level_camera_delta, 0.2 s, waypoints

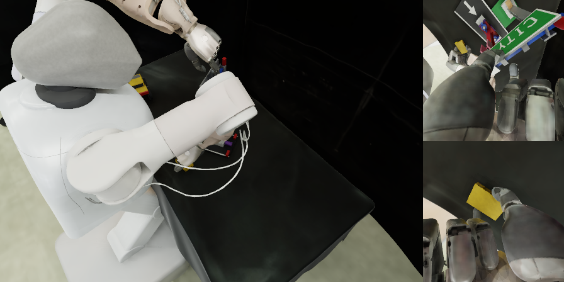R -112 911 609, -26 86 43, 86 0 52, 40, tips -48 -73 200, -46 -123 200, -22 -78 97, -3 -80 91, 16 -85 80. L -15 626 788, 14 96 23, 94 -6 -34, 22, tips -42 81 194, -41 111 194, -25 78 97, -3 80 93, 15 86 83. Camera 950, -1 79 61, 100 1 0

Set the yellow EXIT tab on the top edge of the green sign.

R500500500500500500481t500500500 L503486504508504493503t500501500m500500500
